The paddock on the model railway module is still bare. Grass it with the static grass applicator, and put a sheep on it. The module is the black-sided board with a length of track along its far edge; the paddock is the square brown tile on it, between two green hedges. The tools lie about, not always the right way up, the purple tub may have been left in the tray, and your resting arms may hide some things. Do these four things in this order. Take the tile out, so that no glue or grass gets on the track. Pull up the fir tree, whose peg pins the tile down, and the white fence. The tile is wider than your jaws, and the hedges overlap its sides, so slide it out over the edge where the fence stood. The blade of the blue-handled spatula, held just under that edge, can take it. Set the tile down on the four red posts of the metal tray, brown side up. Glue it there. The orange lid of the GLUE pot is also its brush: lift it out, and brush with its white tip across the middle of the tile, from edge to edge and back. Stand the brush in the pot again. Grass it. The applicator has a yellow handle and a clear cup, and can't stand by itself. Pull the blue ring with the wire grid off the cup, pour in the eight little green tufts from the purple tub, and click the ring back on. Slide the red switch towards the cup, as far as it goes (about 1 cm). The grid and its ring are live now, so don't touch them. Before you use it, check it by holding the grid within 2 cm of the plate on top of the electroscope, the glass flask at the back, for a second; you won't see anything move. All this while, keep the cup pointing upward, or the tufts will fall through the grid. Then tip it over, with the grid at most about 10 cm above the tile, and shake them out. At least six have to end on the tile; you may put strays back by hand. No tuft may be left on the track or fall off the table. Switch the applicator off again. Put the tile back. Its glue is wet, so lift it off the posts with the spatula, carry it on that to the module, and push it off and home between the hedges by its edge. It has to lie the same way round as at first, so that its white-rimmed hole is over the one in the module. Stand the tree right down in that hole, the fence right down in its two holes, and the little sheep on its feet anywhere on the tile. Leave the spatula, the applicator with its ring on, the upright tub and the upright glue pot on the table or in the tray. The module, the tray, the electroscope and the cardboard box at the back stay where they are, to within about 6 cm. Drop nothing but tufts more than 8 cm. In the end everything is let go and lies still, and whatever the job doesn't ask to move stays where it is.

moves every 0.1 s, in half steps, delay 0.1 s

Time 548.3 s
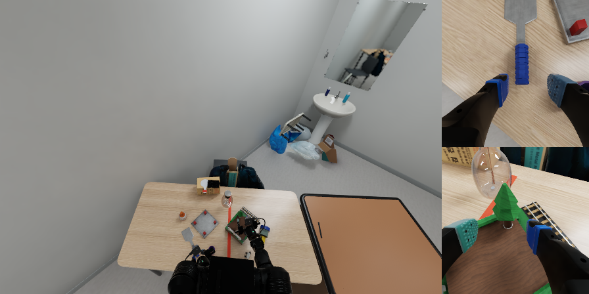C546 R539776359471541586595500532055e561739265 L472785310466578552583499555045e479727234

L502508496
L501504498
hold
L502502496
L502504496
L502502496
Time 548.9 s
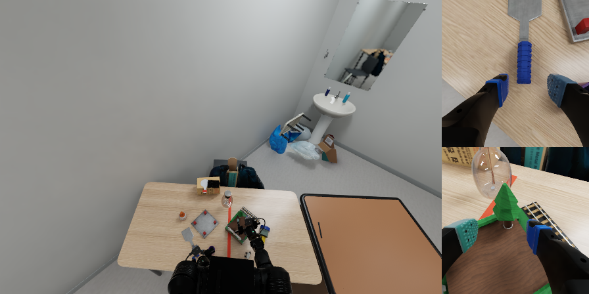C546 R539776359471541586595500532055e561739265 L472785310465578552583500556045e480728234

L501502498
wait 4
R497508514500502500500 L494510508
R494516526500504500500 L488520514500504500500
R491518531 L483524521
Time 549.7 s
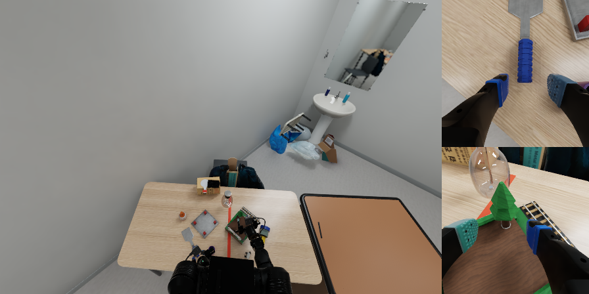C546 R540778361472541587595500530055e560739267 L472788310466579551583500556045e480729235

R486514529502502501500 L483522521
R490510524 L485518517
R490508520 L488512514502502501500
R493506514 L490508511
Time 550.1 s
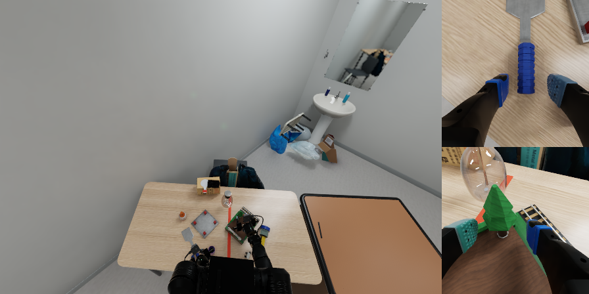C546 R538780366473541587596500529055e558739273 L469792313467579551584500555045e479731238

R492506512 L493508510
R492506512 L493510510e483510512
R493504514500502500500e505496521 L490510511e480510513
R493504514e507494521 L489508513
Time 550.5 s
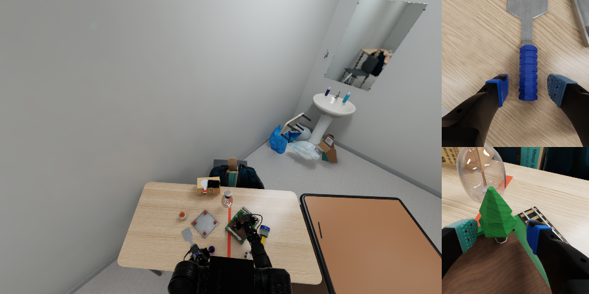C546 R537781367474541588596500529055e557739276 L468794314467579551583499555045e478732240

R491502509 L495504511
L496500507
L497498505
L496498503
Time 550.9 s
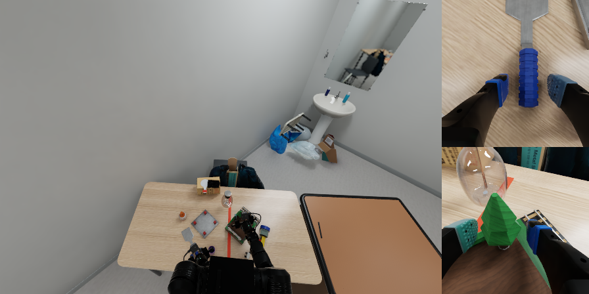C546 R536782369474541588596500529055e558738278 L468795315467579552584500555045e477733241

L496498503
L496500503
hold
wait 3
R500500500500500500460 L500500500500502500460
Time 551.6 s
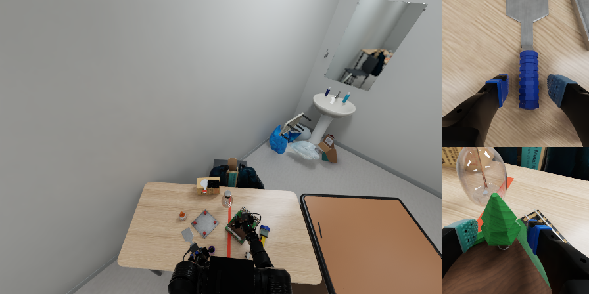C546 R536782369474541588596500529055e558738278 L468794315466579552584500555045e476733241

R500500500500500500460 L500500500500502500460
R500500500500500500460 L500500500500500500468
R500500500500500500464 L501500498500500500481
R500500500500500500464 L501500498500500500480
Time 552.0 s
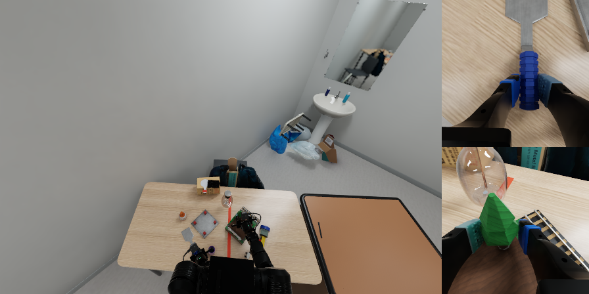C546 R536782369474541588596500529037e558738278 L467794315467578552584500554020e476733241

R500500500500500500464 L501500498500500500480
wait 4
R505488498
R509478496498500499490
R512462495496500498490
R513454491495502497490
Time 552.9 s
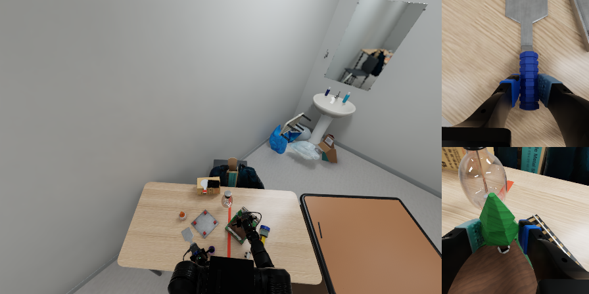C546 R537778369474542587596499529037e560738276 L467794315467578552584500554020e476733241

R521452481488502496490
R528460471482500496490
R545472460474500494490
R555482454468500493490
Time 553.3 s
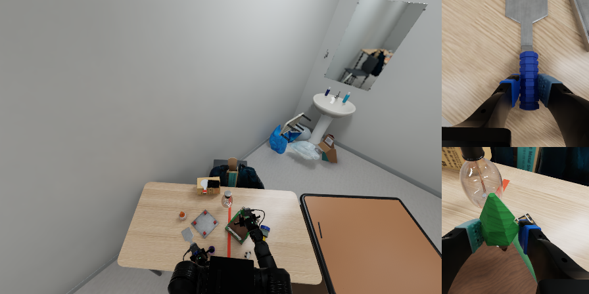C546 R542770364476554581596500528037e565738272 L467794315466578552584500554020e476733241

R560492452465502489490
R558498451463502488490
R556506450463500488490
R560510452465500489490
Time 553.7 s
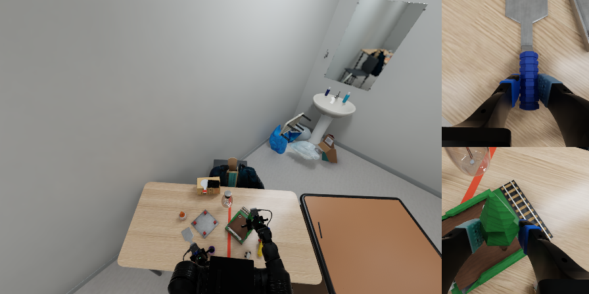C546 R552770356481573566596501527037e571736269 L467794315466578552584500554020e476733241

R563516451463502488490
R564518454463504488490
R561518454463502488490
R561516454465502489490
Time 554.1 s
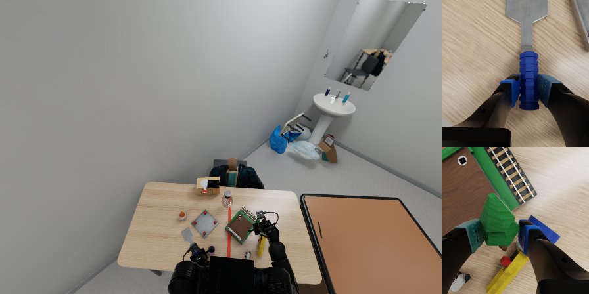C546 R564775344488591541597501526037e577733269 L467794315466578552584500554020e476733241

R563518455463502488490
R559522454463500488490
R536514473479500494490
R536518473479500494490
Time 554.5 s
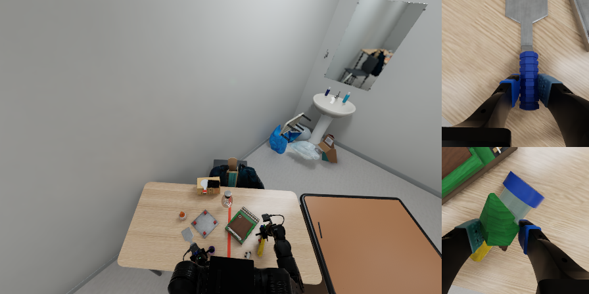C546 R575778336495598520597501524037e581731271 L467794315466578552584500554020e476733241

R543528463470500492490
R540524469475502492490
R536526473479500494490
R538534468475500492490
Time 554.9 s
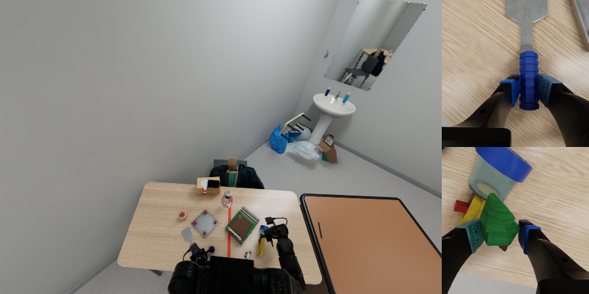C546 R581783330498600504597501524037e582730273 L467794315467578552584500554020e476733241

R538532468475500492490
R526532479482500496490
R520532487488500496490
R513532487490500497490e502494514
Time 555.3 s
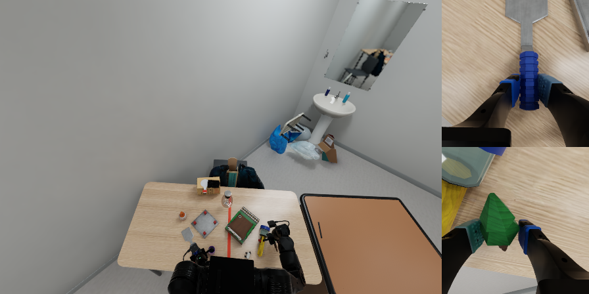C546 R588790325503599490597499522037e582729275 L467794315467578552584500554020e476733241

R504522491494498499490e504496511
R504518496
R507516499496500498490
R504516497
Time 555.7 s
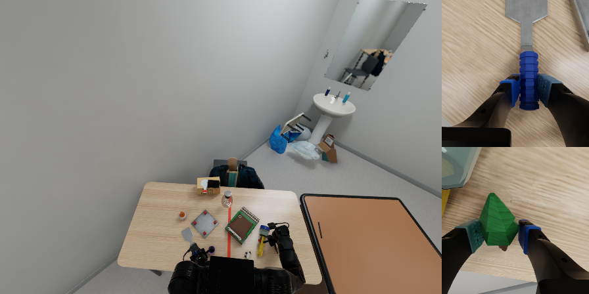C546 R589794324503599487597500523037e582729277 L467794315467578552584500554020e476733241

R501514498
R501514498
R501514498
R498514499
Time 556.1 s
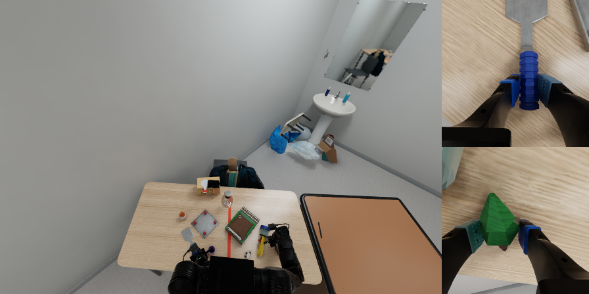C546 R590797323504599486598499522037e582729278 L467794315467578552584500554020e476733241

R497508501
hold
hold
hold
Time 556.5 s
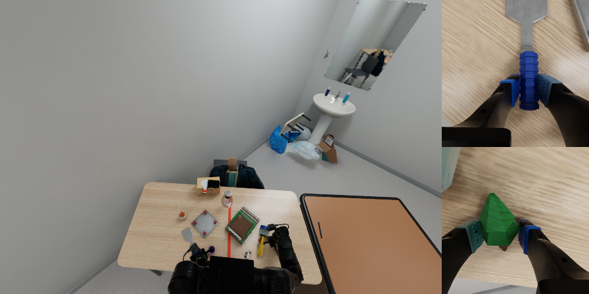C546 R589798323504599486597500522037e581729279 L467794315467578552584500554020e476733241

hold
R500500500500500500518
R500500500500500500518
R500500500500500500516
hold
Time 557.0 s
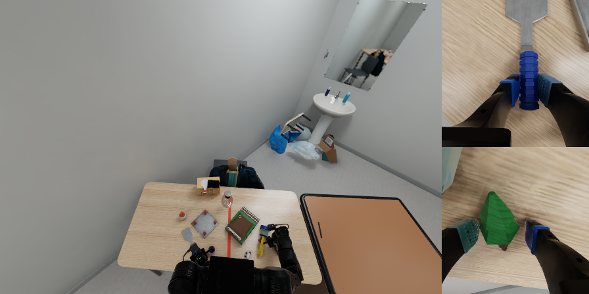C546 R589798323504599486597500523053e581729279 L467794315467578552584500554020e476733241

hold
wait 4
R503486499
R503472499498502499500
R495456506
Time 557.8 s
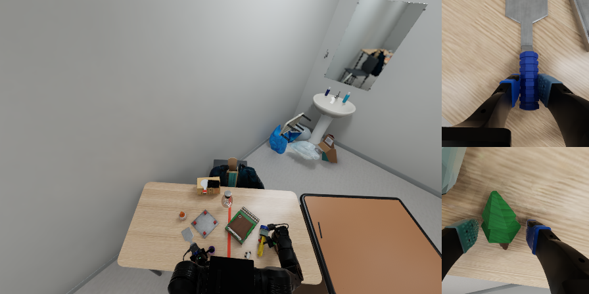C546 R589795324503599486597500523053e582729278 L467794315467578552584500554020e476733241

R492448507500500500500
R468452511503492504500
R449460512503486504500
R456478507503490504500
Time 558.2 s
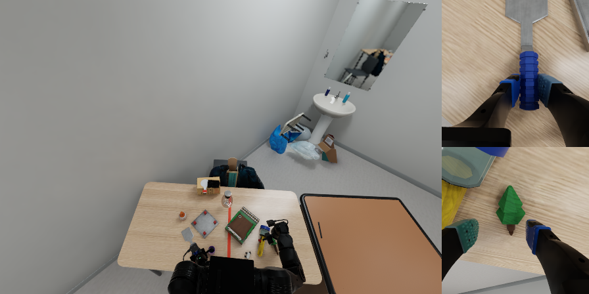C546 R584786326504599487596500527053e582728278 L467794315467578552584500554020e476733241

R448486510504488502500
R438486512504484500500e497498510
R429486516505482503500e497498514
R434486516505480503500
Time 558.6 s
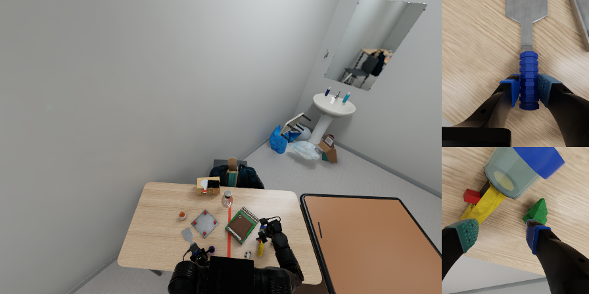C546 R574784328503599488594501535053e581729279 L467794315467578552584500554020e476733241

R432484520505482503500
R425488516505482503500
R424486518505480503500
R423486515505480503500e486496529
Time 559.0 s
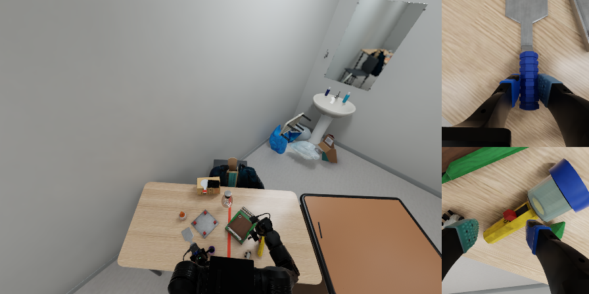C546 R560781331503600493587501549053e577730283 L467794315467578552584500554020e476733241

R425486516505482503500e488494532
R427488517505480503500
R426488519505480503500
R429488516504482504500
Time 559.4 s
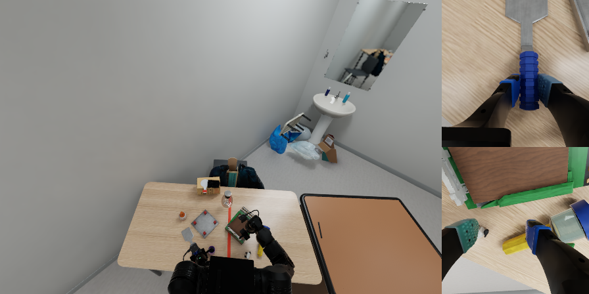C546 R547779334502600496581500558053e574730288 L467794315467578552584500554020e476733241

R438490512503484504500
R448492510504486502500e485490530
R457494510504486502500e490486529
R468494511503490499500
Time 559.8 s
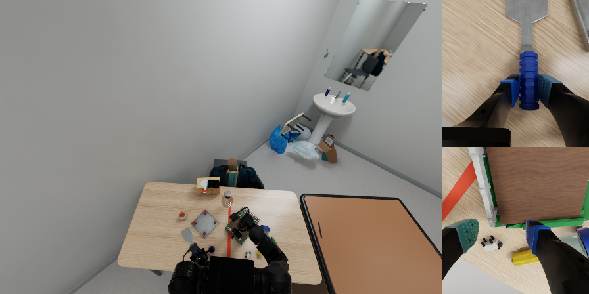C546 R534777337500600499573501568053e568730293 L467794315467578552584500554020e476733241

R474494507503494499500
R483496503
R488498501500498500500
R487498503500498500500e504488515
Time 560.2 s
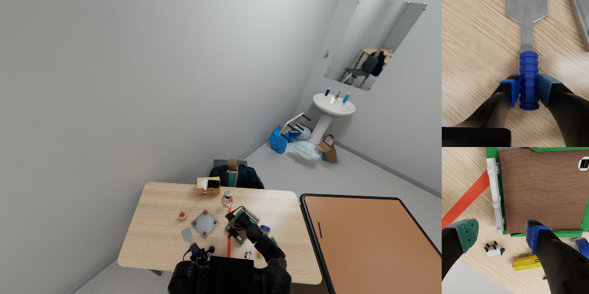C546 R530777338500600500571500570053e567729295 L467794315467578552584500554020e476733241

R485498504500496500500e504486518
R488498505502496501500
R489498504502498501500
R487498500
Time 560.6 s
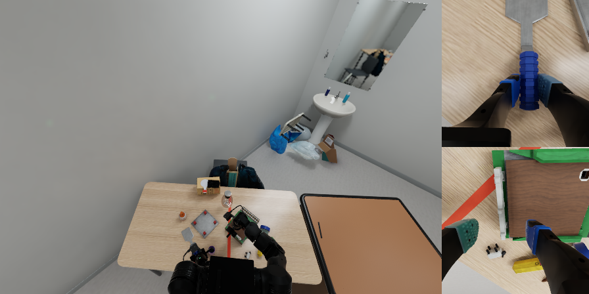C546 R528776339500600501569500572053e566727298 L467794315467578552584500554020e476733241

R490498502
Re504492509
Re508492506
hold
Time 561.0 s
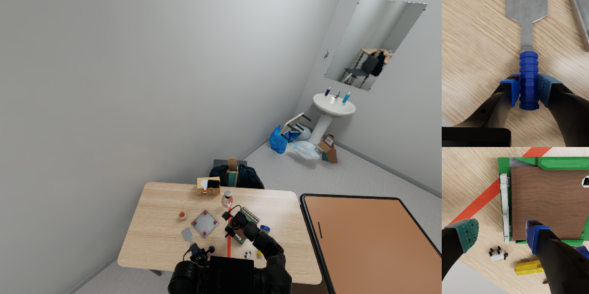C546 R525776339499600501568500573053e566726299 L467794315467578552584500554020e476733241

R504502500
R503502499
hold
hold
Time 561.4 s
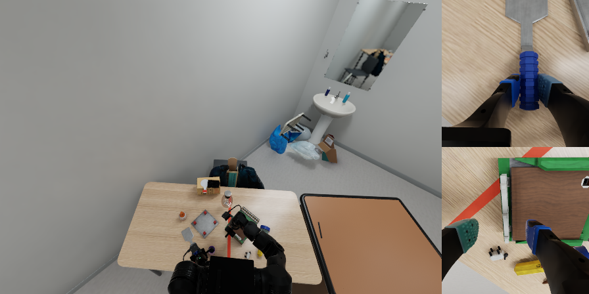C546 R526776339499600501569500573053e566726299 L467794315467578552584500554020e476733241

hold
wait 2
R507516495501498498475
R513528491499496497475
R513522491497498496484
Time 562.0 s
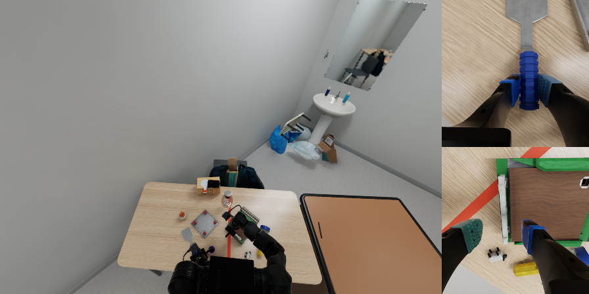C546 R527777339499600502568499573031e566726299 L467794315467578552584500554020e476733241

R507524490498498499500
R499524493
R500526491497496501500
R500522491e501498503
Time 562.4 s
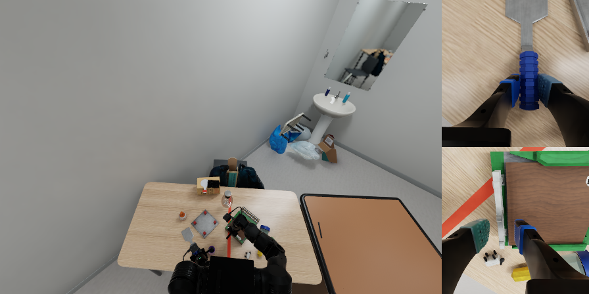C546 R528781339500600502568499573029e567727298 L467794315467578552584500554020e476733241

R498514495
R500512496
R501510503
R500514500
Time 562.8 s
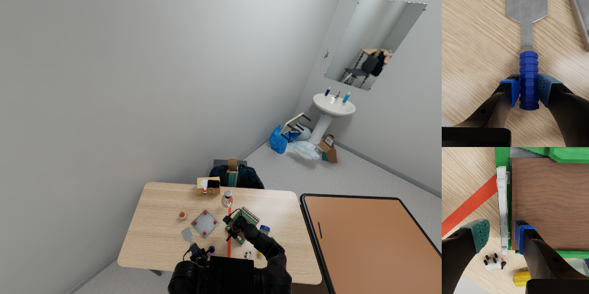C546 R528785337499600501567500574029e567727297 L467794315467578552584500554020e476733241

R498512499
R498506499
R496502498
R496500498
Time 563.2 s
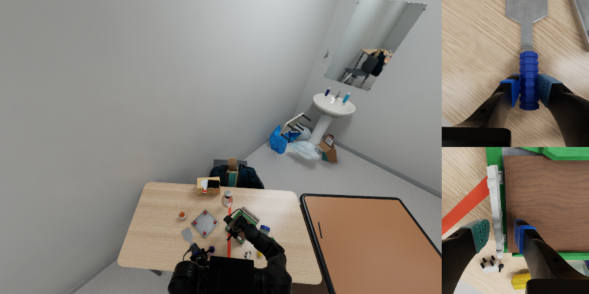C546 R529786338500600501568499573029e567727298 L467794315467578552584500554020e476733241

R496500498
hold
R498500499499498502471
R498500499500500500471
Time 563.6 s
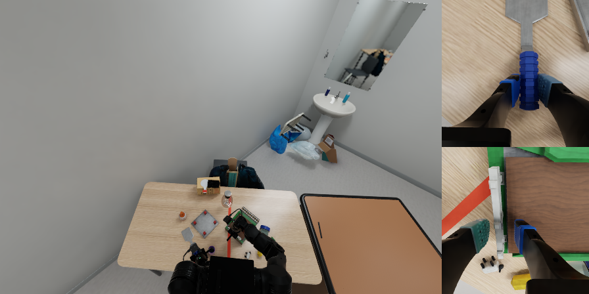C546 R528786338500600501567500574016e567727298 L467794315467578552584500554020e476733241

R500500500500500500484
R502500501500500500494
R502500501500500500494
R502500501500500500494
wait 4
R503484504500502500494
R504468506500504500494
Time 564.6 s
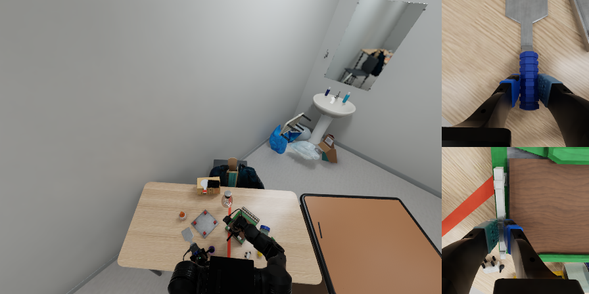C546 R528786337499600500567500574007e567727298 L467794315467578552584500554020e476733241

R507454504
R515444501502504501494
R538448496502508501494
R554454491501510503494
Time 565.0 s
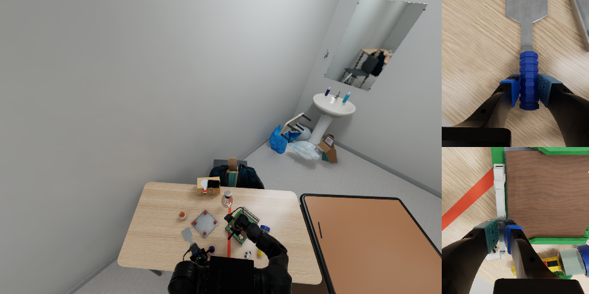C546 R531777337499600501569500573007e571725297 L467794315467578552584500554020e476733241

R544474493500508500494
R547482492500508500494e543478490
R557484488499508502494e553472484
R578482492501510498494
